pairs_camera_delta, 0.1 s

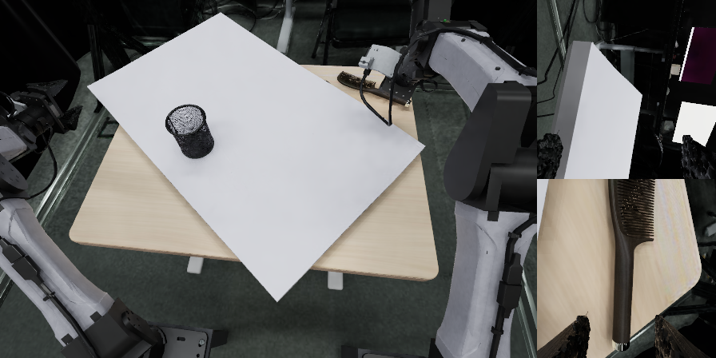R 304 -231 681, 9 -5 99, 44 -90 -9, 41. L -515 -214 716, 27 -71 65, 0 -68 -74, 74. Camera 563, -5 -47 -88

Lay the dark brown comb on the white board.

R: position x=+0 y=+1 z=+3 rotation rx=-0.1 ry=-0.1 rz=+0.3 grip=-1 | L: position x=+1 y=+0 z=+3 rotation rx=-0.3 ry=+0.1 rz=+0.0 grip=+1
